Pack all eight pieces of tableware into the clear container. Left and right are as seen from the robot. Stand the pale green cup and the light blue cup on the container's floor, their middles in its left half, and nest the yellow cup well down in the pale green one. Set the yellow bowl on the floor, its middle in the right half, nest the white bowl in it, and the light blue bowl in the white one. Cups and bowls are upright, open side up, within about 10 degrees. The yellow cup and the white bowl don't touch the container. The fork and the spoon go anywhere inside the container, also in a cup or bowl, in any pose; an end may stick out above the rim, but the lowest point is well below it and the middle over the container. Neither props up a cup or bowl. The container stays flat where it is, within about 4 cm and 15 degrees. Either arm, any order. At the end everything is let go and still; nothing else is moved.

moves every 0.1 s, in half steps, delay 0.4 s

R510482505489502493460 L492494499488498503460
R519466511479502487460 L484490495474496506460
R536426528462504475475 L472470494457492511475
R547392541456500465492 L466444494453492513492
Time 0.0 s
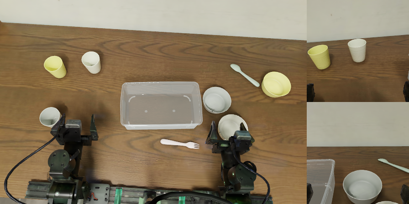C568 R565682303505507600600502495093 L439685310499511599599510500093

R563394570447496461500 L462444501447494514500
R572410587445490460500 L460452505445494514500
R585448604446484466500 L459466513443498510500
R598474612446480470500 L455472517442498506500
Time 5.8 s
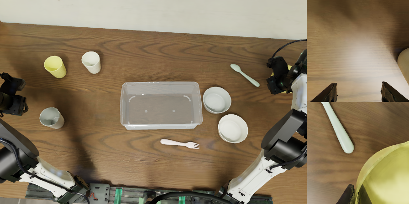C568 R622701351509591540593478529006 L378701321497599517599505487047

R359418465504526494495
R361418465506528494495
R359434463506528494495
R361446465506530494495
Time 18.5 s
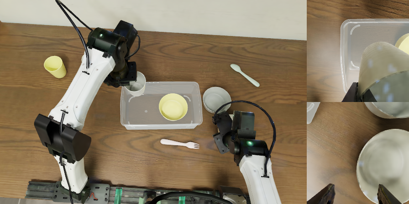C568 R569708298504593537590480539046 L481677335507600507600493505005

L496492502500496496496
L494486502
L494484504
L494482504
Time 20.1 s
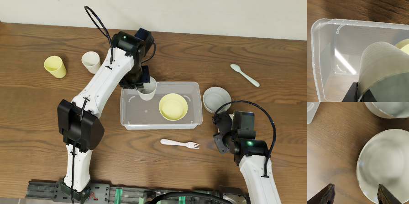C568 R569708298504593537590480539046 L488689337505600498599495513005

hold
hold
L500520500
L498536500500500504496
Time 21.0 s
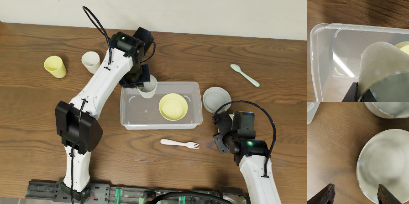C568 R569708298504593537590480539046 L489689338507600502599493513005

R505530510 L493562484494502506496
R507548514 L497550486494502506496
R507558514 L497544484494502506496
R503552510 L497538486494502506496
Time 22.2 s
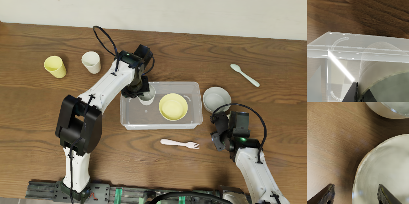C568 R571719302505592538590480538046 L487709338505600503599495514005

R498506500 L502512496496502502520
R498504500498498500460 L507496512502500498514
R498502500498498500460 L514480525508500495500
R501448522512498497478 L512458523510500495500
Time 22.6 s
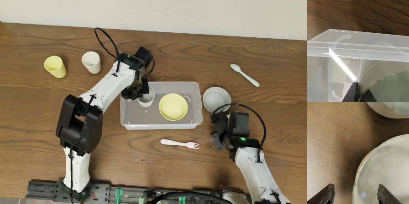C568 R571720302505592538590480538046 L487710337503600502599496514008

R505394546526500496500 L511440521510500495500
R503348544526500496500 L505406512506500498500
R501322538526500496500 L501374508506502498500
R477344522512500499497 L472372532514506499523
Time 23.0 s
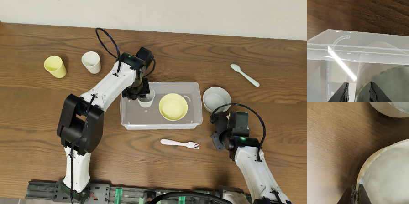C568 R571720302504593537590480539005 L488711338504600502599496513024

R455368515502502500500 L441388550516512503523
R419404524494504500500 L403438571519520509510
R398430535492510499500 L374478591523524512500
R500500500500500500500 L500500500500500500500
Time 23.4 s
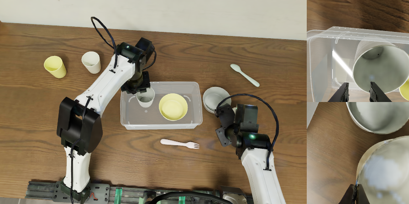C568 R570702304505591542589478539001 L488697338503600502599496513030

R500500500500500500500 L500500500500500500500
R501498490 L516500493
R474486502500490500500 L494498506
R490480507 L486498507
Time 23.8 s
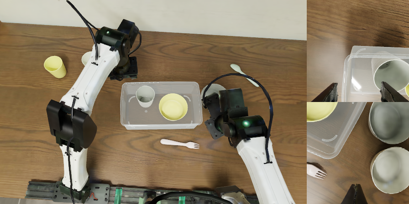C568 R557689307502593536587481546000 L475687348501599512600498509046

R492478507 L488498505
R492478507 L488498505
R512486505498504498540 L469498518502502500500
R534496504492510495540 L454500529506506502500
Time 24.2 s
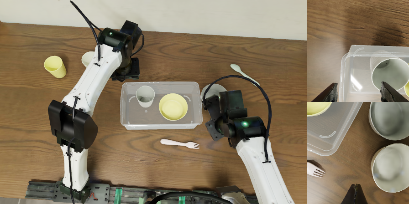C568 R559692305503594534587480546000 L479687347501599512600498508046

R559536506485516491529 L422500555514516505500
R577568511481520487507 L395502571519524509500
R561578512487514489500 L369502583521532513500
R540582501487506493500 L360502588521538517500
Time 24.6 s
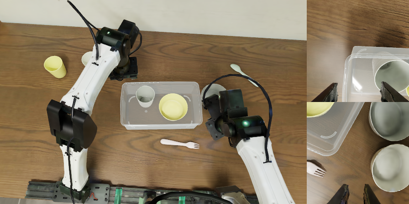C568 R559691305503594533587481546028 L476687348501599512600498509046

R520554493492502495500 L379532584517538517500
R513530491494502496500 L406558585515538515500
R511518489 L450566560509530509500
R509514491 L480570529498522506500
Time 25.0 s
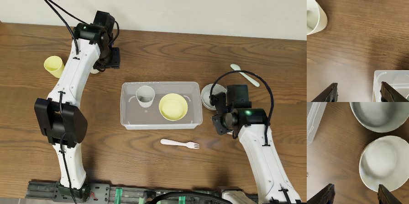C568 R567699309509596527590480540046 L458687361501597525600498503046

R509516489 L501548508494514502500
R509514489 L506524502496510500500
R509512491 L506508500500508500500
R508506495 L506504500500506498500
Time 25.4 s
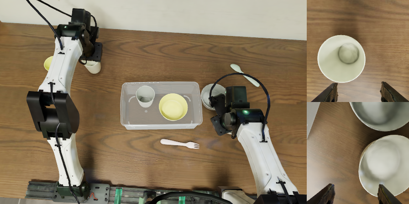C568 R568703309510596525590481540046 L442695375498594534599505491046

R504504498 L506502498
L506498500
L504498500
L504498500
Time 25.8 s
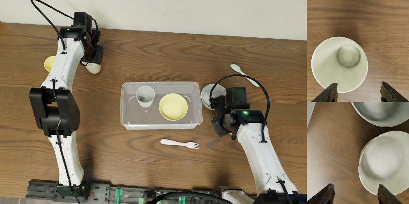C568 R569704308511597524590480539046 L442700376498595533599507488046

hold
hold
hold
hold
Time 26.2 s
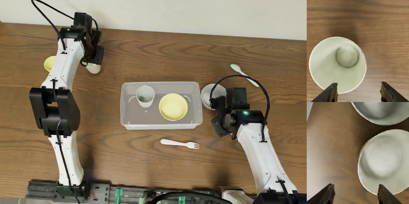C568 R569704308511597524590480539046 L443700376499595532599506486046

R502512504
R506524506
R511548507
R513566509
R508562505
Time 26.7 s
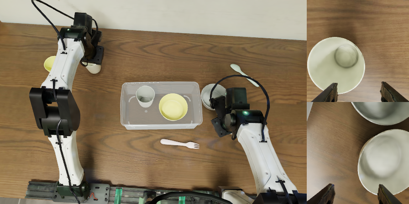C568 R569704308511596524590480539046 L443700376500595532599505485046

R504550502494498500500
R500530504
R500520504
R500510500
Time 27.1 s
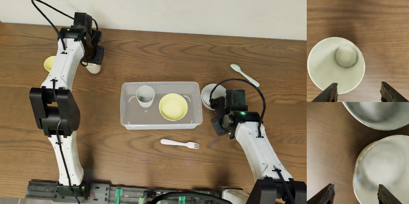C568 R572713310512596525590479538046 L443700376500595532599505485046

R500504500
hold
hold
hold
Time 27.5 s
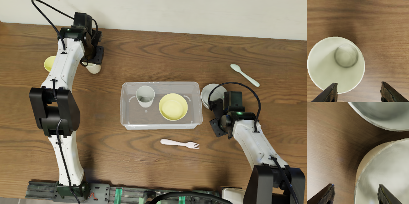C568 R572718311512597523590479539046 L443700376500595532599505485046

hold
R498500500500500502460
R498500500500500502460
R498500500500500502478
R498500500500500502495
hold
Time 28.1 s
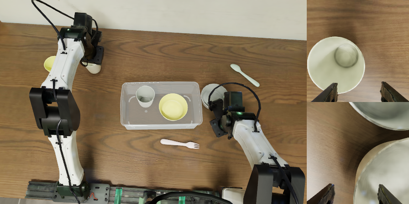C568 R572719311512597523590479539035 L443700376500595532599505485046

hold
hold
R499450520512500499497
R499400538524500498497
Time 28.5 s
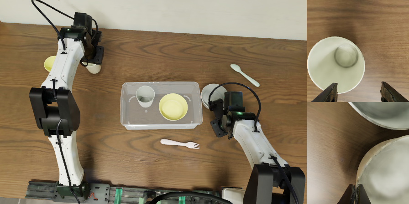C568 R573719311512597523590480539005 L443700376500595532599505485046

R494356530526500498497
R490328525526500498497
R468342506514500499497
R444364500504500502497
R411396512500502500497
R389418526500506498497
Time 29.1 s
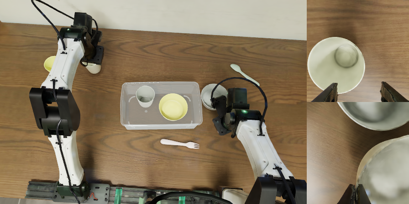C568 R573707311512596525590478539005 L443700376500595532599505485046

R374434539502510496497
R371434545504516494497
R367438551510518493497
R361446556514518495497
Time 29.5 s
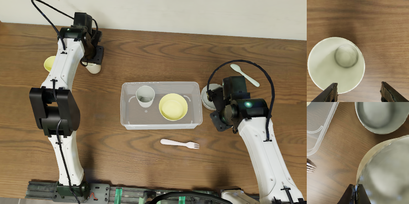C568 R561689309510597522588481544005 L443700376500595532599505485046

R361468552514518495497
R359482552512518495497
R387520542512516495497
R412554536512514497497
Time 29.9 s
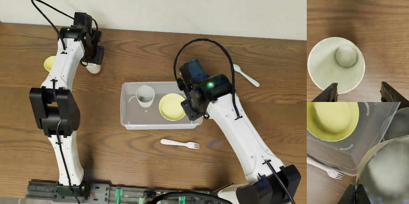C568 R537681315512598518586481547005 L443700376500595532599505485046

R455558521510512497497
R485550511508510497497
R502530500506508494497
R504510500506504494497
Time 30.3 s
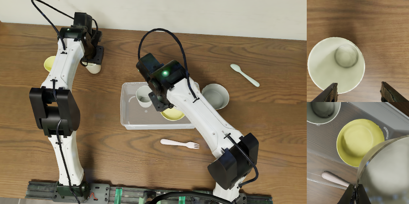C568 R515684322515597519587478544005 L443700376500595532599505485046

R502496502508504495497
R500494502506502496497
R500494500506502496497
R500492500506502496497
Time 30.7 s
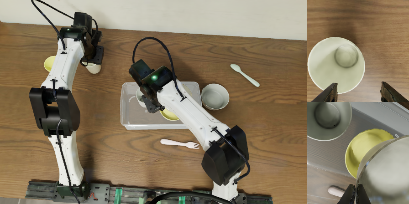C568 R511692324515597519589478541005 L443700376500595532599505485046

R500492500506502498497
R500494500
R502494500
R500496500
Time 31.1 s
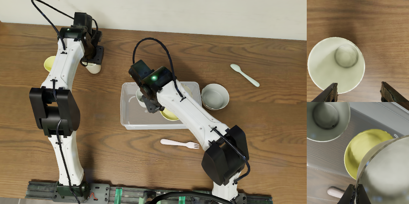C568 R511693324516597520589477540005 L443700376500595532599505485046

R500496500
R500496500
R498494500
R498494500
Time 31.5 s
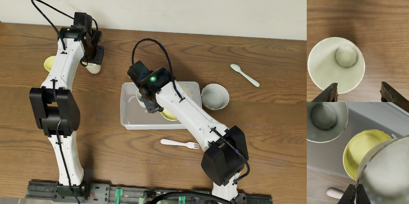C568 R511692325517596522589475539005 L443700376500595532599505485046

R498494500
R496506500504498502497
R494518502510498503497
R498550498510498503497
R504578496508500503497
R508580493
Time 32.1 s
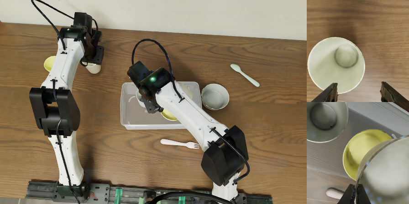C568 R511693325517596522589475539005 L443700376500595532599505485046

R509572491
R506550498 L499516508
R504542498 L497532514
R504534498 L498552522
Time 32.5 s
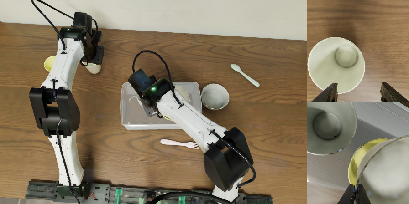C568 R510702326513595529590476538005 L443700376500595532599505485046

R504532498 L498572522
R506528498496500494497 L499576516
R504526498496500494497 L499568508494500502500
R504524498496500494497 L498554502
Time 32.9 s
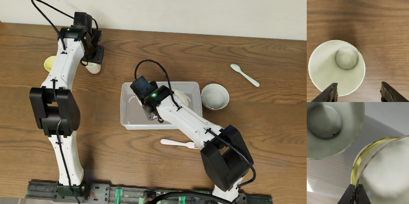C568 R510709325512595530590476537005 L443700377500594534599506485046

R504524498496500496497 L498548496494500500500
R504524498496500496497 L499546492492500501500
R504522496496500494497 L499544490490500501500
R504520498496500496497 L499542488492500501500
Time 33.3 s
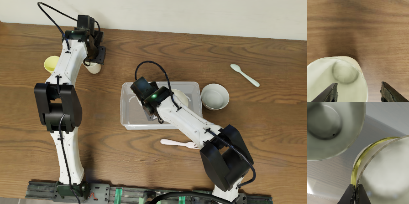C568 R510710325512594531590476537005 L443707381500593535599506485046

R502516498 L499538490492500501500
R502506498498500498521 L499534488492500501500
R500502500500500500521 L499534490492500501500
R489480515504500504514 L499532490492500501460
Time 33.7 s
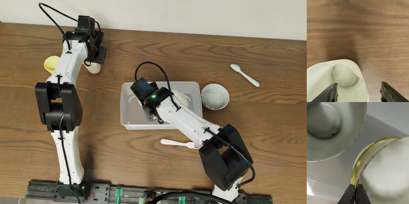C568 R510711325513594530590476537005 L443708382500593536599506485046

R478462528511500509500 L499524492494500500460
R478442526511500509500 L501442508510500499478
R483428519509500507500 L501366522526500498494
R497396512507500508500 L510320501526500498495
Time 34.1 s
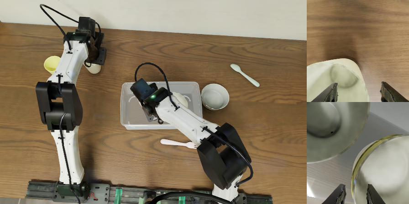C568 R511712325514595529589475537024 L443711381500594534599506485034

R503364510509498509500 L519282483526500498495
R548366525513494519522 L548296447520500499495
R593382538516488527522 L573332425514498499495
R635418541508482530511 L603382399502498500495
